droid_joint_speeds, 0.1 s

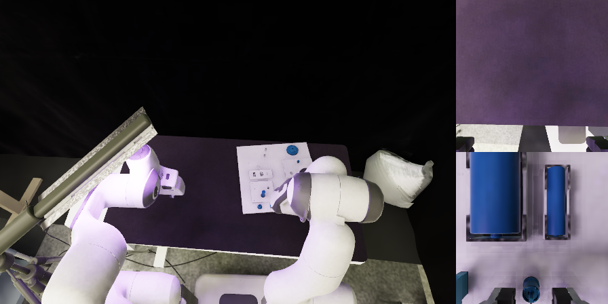R joints -8 20 -1 -151 -1 171 32, 411 -317 28, 0 -1 -100, 8 -100 1, 27. L joints -1 -39 0 -159 1 120 46, 328 243 305, 0 1 -100, -5 -100 -1, 78. Camera -102 -42 1215, 56 3 -83, 2 -100 -3

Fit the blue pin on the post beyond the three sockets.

[0.00, 0.01, 0.00, 0.00, 0.00, 0.01, 0.00, 0.66, 0.00, 0.00, 0.00, 0.00, 0.00, 0.00, 0.00, 0.00]
